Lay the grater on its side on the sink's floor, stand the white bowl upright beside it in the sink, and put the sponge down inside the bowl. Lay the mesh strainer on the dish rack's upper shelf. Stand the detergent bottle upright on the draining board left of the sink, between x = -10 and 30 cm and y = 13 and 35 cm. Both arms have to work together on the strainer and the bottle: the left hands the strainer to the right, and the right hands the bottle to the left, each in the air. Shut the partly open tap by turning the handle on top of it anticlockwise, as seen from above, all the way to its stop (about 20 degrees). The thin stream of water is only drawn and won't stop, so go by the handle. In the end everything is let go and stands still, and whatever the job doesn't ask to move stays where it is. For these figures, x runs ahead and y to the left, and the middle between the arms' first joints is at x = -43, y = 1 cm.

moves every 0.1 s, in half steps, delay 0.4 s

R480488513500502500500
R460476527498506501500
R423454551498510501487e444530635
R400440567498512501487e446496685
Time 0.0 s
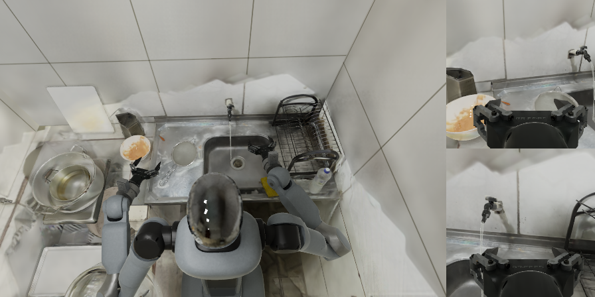C558 R544767438481529594598498520102e611777304 L410766403527527592596499472102e398774248

R384426575500510500481
R382426577499510498488
R388438587497510500483e394456665
R398448600499510498488
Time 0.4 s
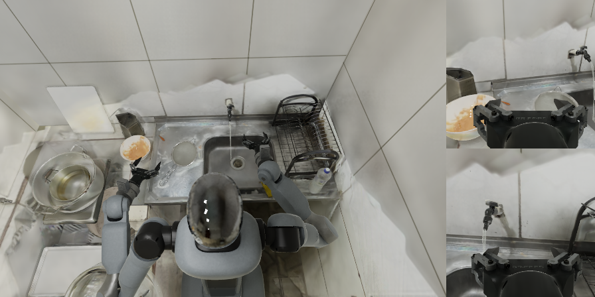C558 R533761447489531594599499512092e601780323 L410766403527527592596499472102e398774248

R439490603499508498486
R472524602500502500492e487448554
R502536583499502498495e522446537
R512522560
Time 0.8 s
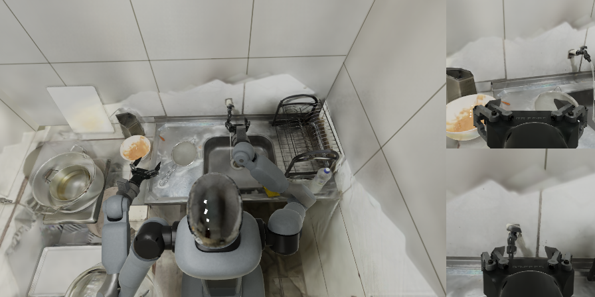C558 R512749464497533594600499504073e586773354 L410766403527527592596499472102e398774248

R504508527
R503504510e505488506
Re505490506
hold
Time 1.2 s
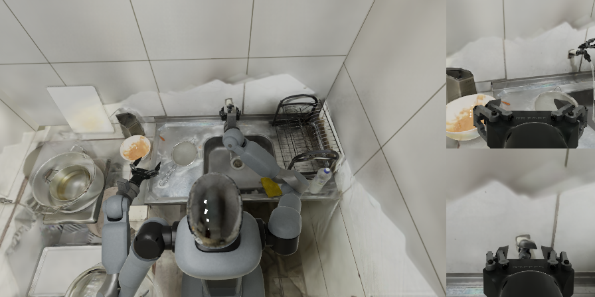C558 R508753480497533594600499503065e580766364 L410766403527527592596499472102e398774248

hold
hold
hold
hold
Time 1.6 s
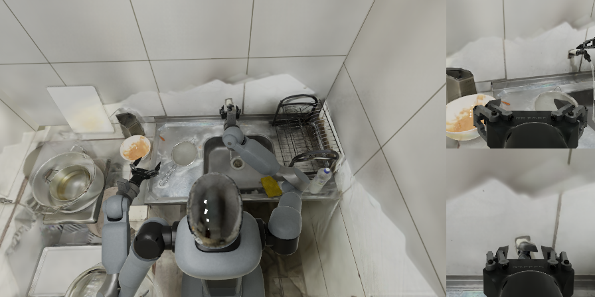C558 R508753481497533594600499503065e581764366 L410766403527527592596499472102e398774248

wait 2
R502500499500500500460
R502500499500502500460
R500500500500486500471e550462501
R493500501498470501484e583444492
R493500501500460500484
R493500501501458502484
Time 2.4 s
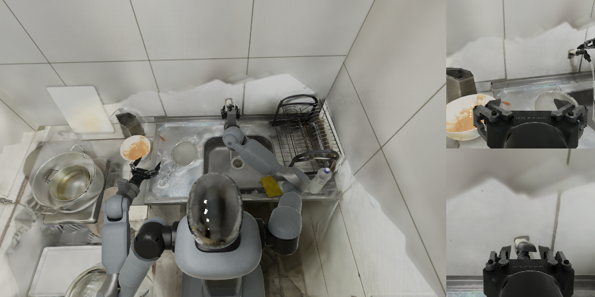C558 R509754481499533594600498502042e584762365 L410766403527527592596499472102e398774248

R494500499500462500490e572442478
R494500499500466500490e560438485
R494500499500472500490
R496500498500478500490
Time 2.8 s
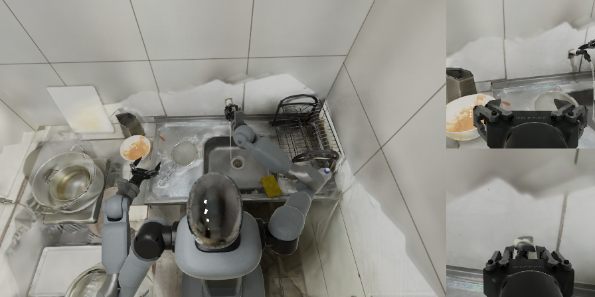C558 R508754482475533591596499527042e597753363 L410766403527527592596499472102e398774248

R496500498500488500525
R497500500500496500526e506486501
R497500500500500500521e504488502
R503500500500500500506
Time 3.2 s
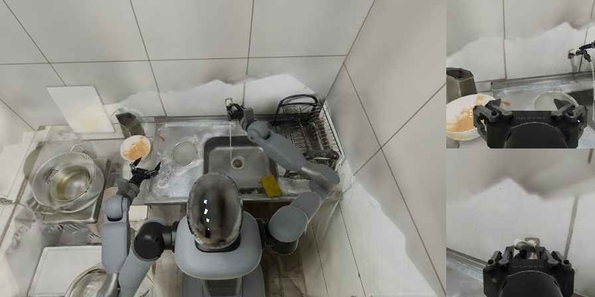C558 R507753482457533584589499546041e606745359 L410766403527527592596499472102e398774248

hold
hold
hold
hold
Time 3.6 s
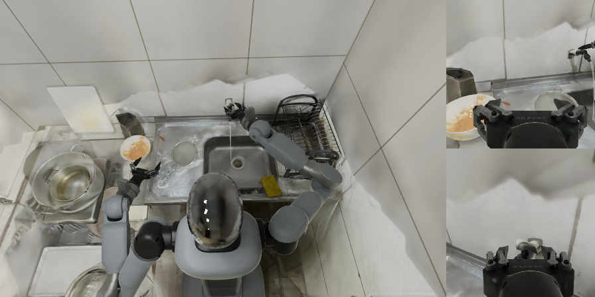C558 R507753482455533583588499547065e608743359 L410766403527527592596499472102e398774248

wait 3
R509492480 L489494512497494500500
R520486461 L478490523494488502500
R535480426497500497500 L469480538493484503489e437482540
R547482398493500495500e568462435 L464476547491480502489e393436540
R551506385484502493507e567454431 L454478555487476503482
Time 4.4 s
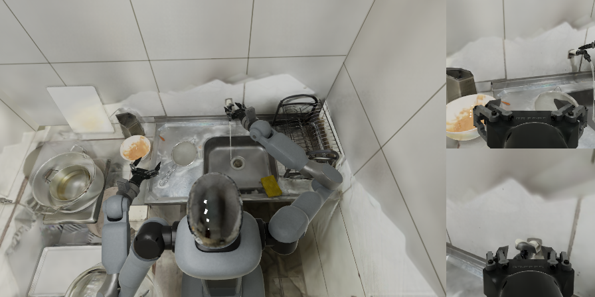C558 R508753480455533583588499547065e610742357 L408766404525528593597499474102e395773250

R554532385476504489507 L448480557484474503488
R548548384472502487510 L440474563484472505482e388400597
R549552389472504487507 L436474567484470505488e404402610
R550556390470504485509e536456446 L434472568484470505482
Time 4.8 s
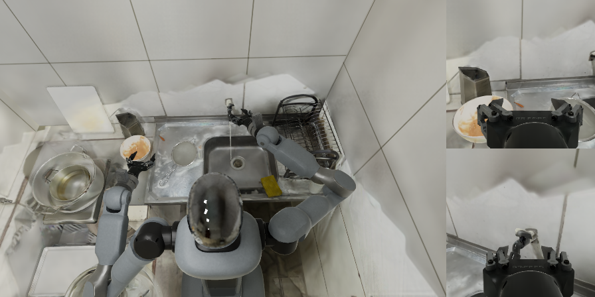C558 R518752463458540582589500546067e619738347 L400761413511535593599498489089e380764260

R549558389470504485506e531452447 L433474569485470504488
R554554392472506484509 L430476569485470504483e447332607
R553558391470504485507 L427482569484470505489e467298603
R553556391472504487508 L425490570485470507484
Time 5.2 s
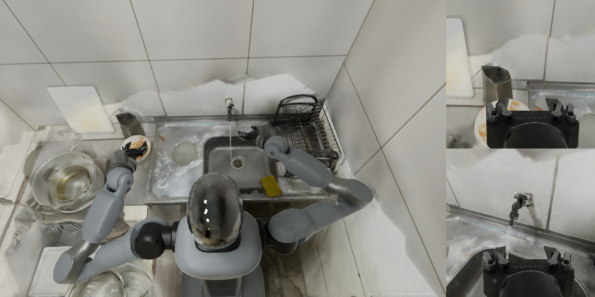C558 R528765440465561571590502543078e628730335 L389756426491546588599500511069e360742280

R559556394473506486505 L425498570485470504490
R561554394474504487505 L425512566487474503488e535360595
R565552396477504488500 L426522564490478503492e543390589
R571550394480504491500e510434413 L429526552491480505491
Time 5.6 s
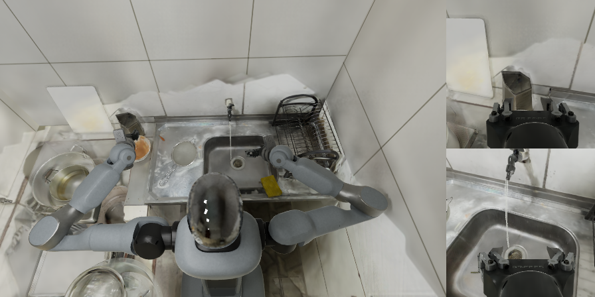C558 R540777418475578557592502538088e633721324 L377752441472555579595504530051e354711302

R577554385480504491500e503426398 L441524548493482503495
R571548394482504494500e498420404 L457518539496488501495
R567546398483506495500e486390416 L467512532498492501500
R552536417486506498500e486406432 L480508516
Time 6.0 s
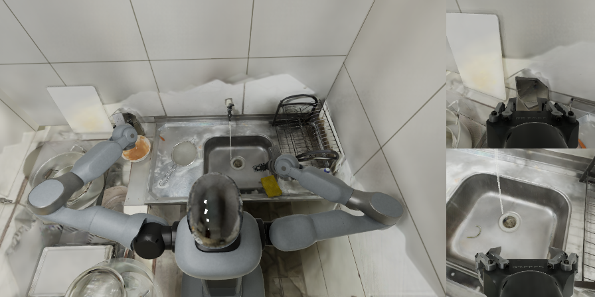C558 R550787401482587546593500536092e636709314 L364756453460561569589509544037e360689319

R552524440490508498500e489436442 L492502506
R536510466494506499500e495470458
R512500490
hold
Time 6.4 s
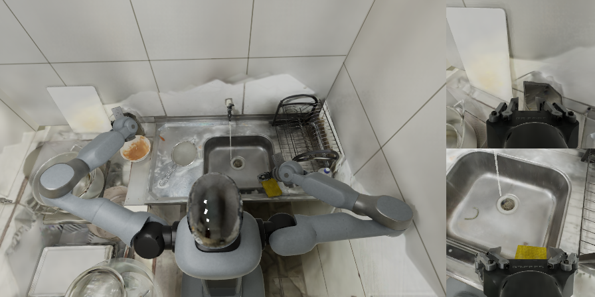C558 R556792390485591539593500537092e635699306 L358759459455562565586511549033e364685328

hold
hold
hold
L488518514
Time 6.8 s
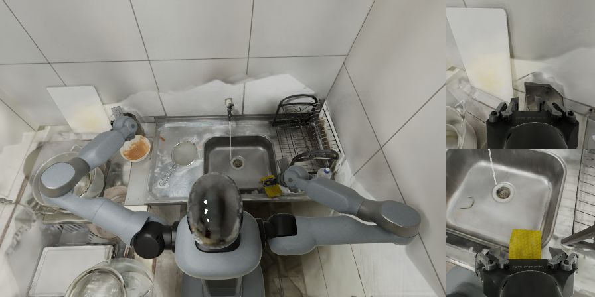C558 R560794386486592537594501534092e634693300 L358759459455562565586511549033e364685329

L478534530
L463552540498496501500
L455556549
L460548540
L466534528
L484514515500498500468
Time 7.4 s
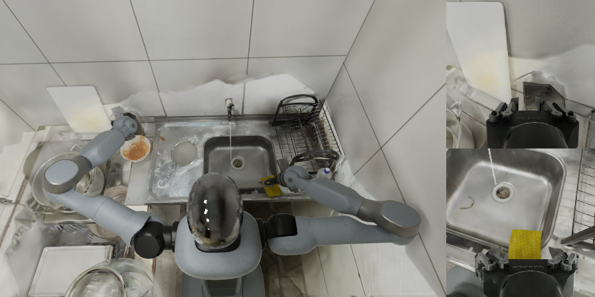C558 R560794386486592537594501534092e634693300 L355765464455562565586510549033e366686334

L495502507500500500468
L500496503500500500478
hold
hold
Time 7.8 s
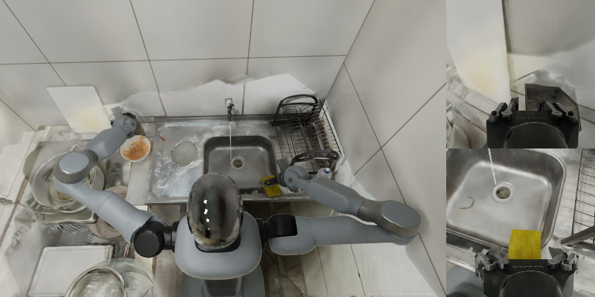C558 R560794386486592537594501534092e634693300 L349773471454562564586511551023e369688341

hold
hold
L499470498
L499442496
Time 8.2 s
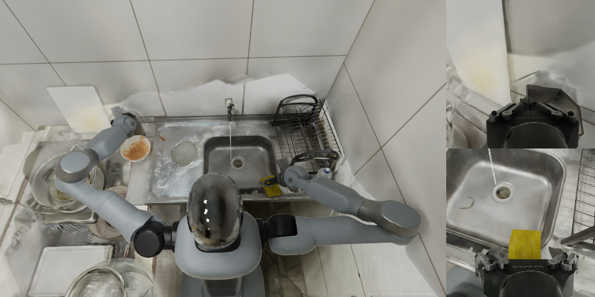C558 R560794386486592537594501534092e634693300 L349773471455562564586511550003e369688341

L502396496
L504372492
L503384497e491478466
L504418499e494488477
L499466496
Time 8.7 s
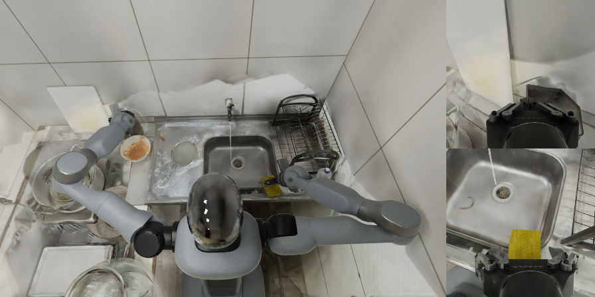C558 R560794386486592537594501534092e634693300 L348763469454563563585512551003e369685338

L497484500
hold
hold
hold
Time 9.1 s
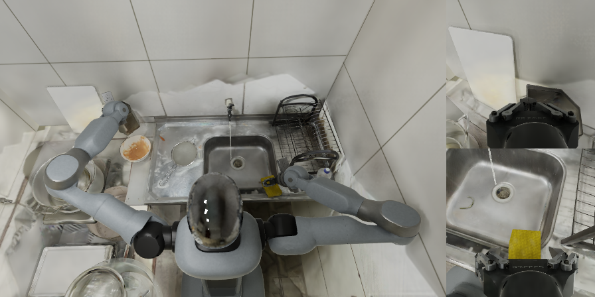C558 R560794386486592537594501534092e634693300 L349746469455562564586511550003e367682333

L526492494502512506498
L555488489500524513498
L607488480498540520498
L637484472498550527498
L655488466497554528498
L656490462497554528498
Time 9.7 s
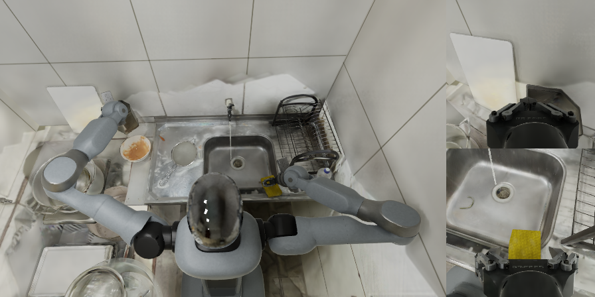C558 R560794386486592537594501534092e634693300 L353744468456560567588515544003e366681330

L657490459497554528498
L656492454497554528498e506468472
L656492452497554528498e515454477
L652490447498554530498
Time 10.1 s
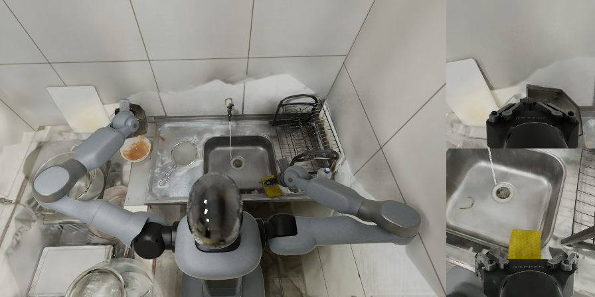C558 R560794386486592537594501534092e634693300 L379740462471553580593535511003e364680322

L651496443498554530498
L652500440498554530498e535440492
L652502440499552531498e547426498
L649502439502552532498
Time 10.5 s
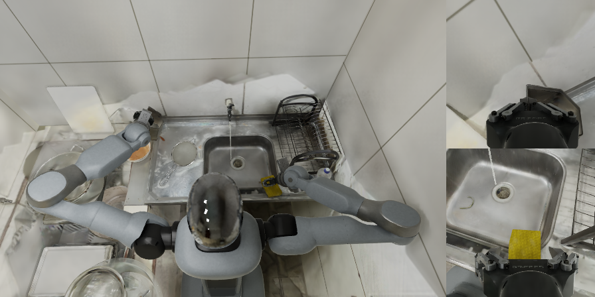C558 R560794386486592537594501534092e634693300 L409737453492550586581553476003e366673318

L651512435503554529498
L652512437505554529498
L649518437508552529498e559450532
L648526438510552528498e562454542
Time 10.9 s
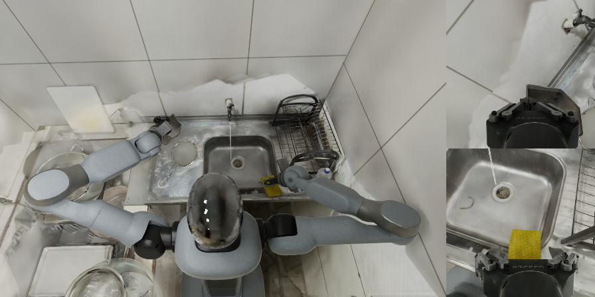C558 R560794386486592537594501534092e634693300 L439737442513551585553569451003e373663318

L643536439513552526498
L640538441514552524498
L635544445516552523498
L632544450520552522498
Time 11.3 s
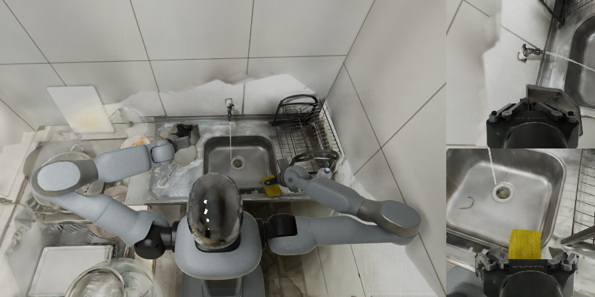C558 R560794386486592537594501534092e634693300 L469740430534550579516580442003e383654324

L625552454520552522498e569508583
L623550458521552519498e571516582
L615548464522550518498
L613548465523550520498
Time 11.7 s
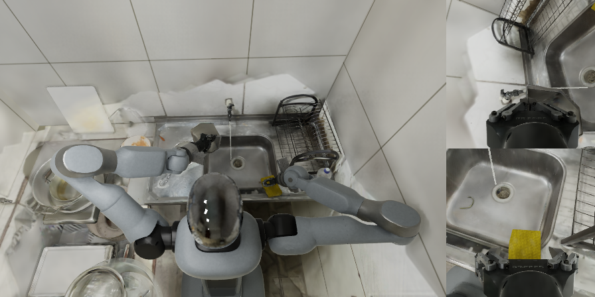C558 R560794386486592537594501534092e634693300 L497747420554548569482587454003e398650337

L607554470522550521498
L602554474522550518498e561544566
L585576488524548517498e541570577
L570598498524546514498
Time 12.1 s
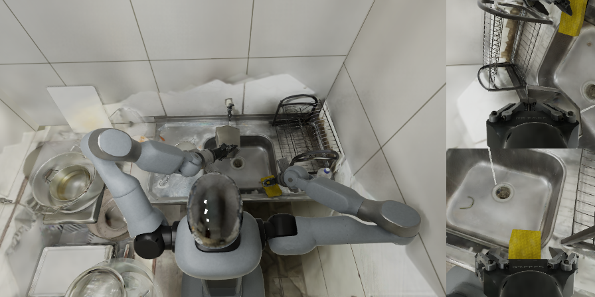C558 R560794386486592537594501534092e634693300 L521758411570548553455587481003e413653352

L534628511523542512498
L506644523521536507498e516624577
L488654530515522506498e485646574
L490648529510512502498
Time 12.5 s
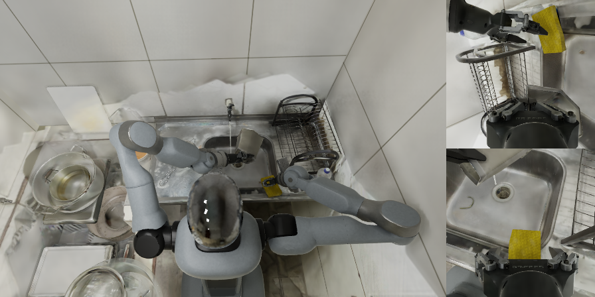C558 R560794386486592537594501534092e634693300 L540774406580550533443581515003e426664366

L498612517506506501498
L499586511e479594522
L502550506e459576513
L499534506
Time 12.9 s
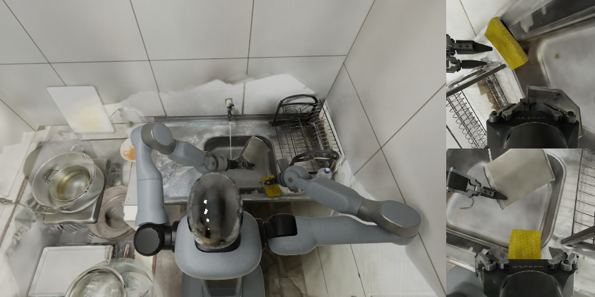C558 R560794386486592537594501534092e634693300 L541803409584550522445576536003e431686378

L504510505499500498540
L503502503499500498540e490510500
L502498499500500500540e490508500
L499502498500500500540
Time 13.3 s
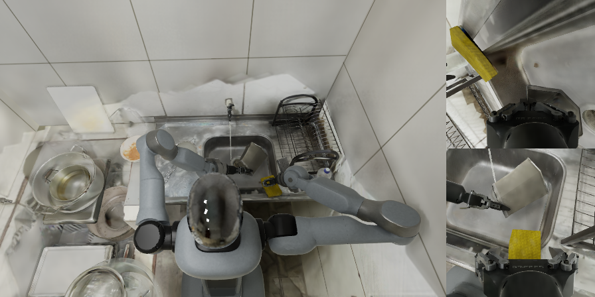C558 R560794386486592537594501534092e634693300 L540816410584550522445575537003e429701382

L501502494500502500540
L501502494500500500531
L499502498500500500516
L500502497500500500505
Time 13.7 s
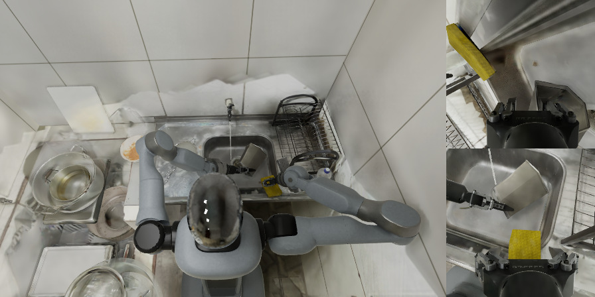C558 R560794386486592537594501534092e634693300 L540816411584550522445575537053e427703383

hold
hold
hold
hold
